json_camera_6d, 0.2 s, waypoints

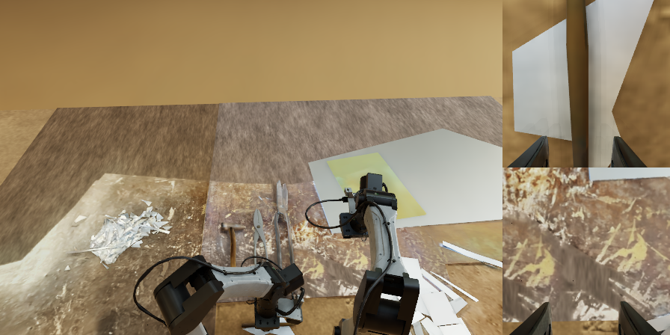R 301 195 988, -2 45 89, 100 -3 4, 42. L 43 455 967, 0 74 67, 1 67 -74, 38. Camera 1016, 0 -74 -67
{"right": {"position": [0.301, 0.195, 0.988], "rotation": [-0.049, -0.891, 0.451, 0.999, -0.034, 0.041], "gripper": 0.042}, "left": {"position": [0.043, 0.455, 0.967], "rotation": [1.000, -0.008, 0.010, 0.013, 0.673, -0.739], "gripper": 0.038}}

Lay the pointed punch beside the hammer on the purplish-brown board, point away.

{"right": {"position": [0.300, 0.195, 0.988], "rotation": [-0.047, -0.890, 0.453, 0.999, -0.033, 0.038], "gripper": 0.042}, "left": {"position": [0.043, 0.467, 0.977], "rotation": [1.000, 0.006, 0.016, 0.008, 0.670, -0.742], "gripper": 0.037}}
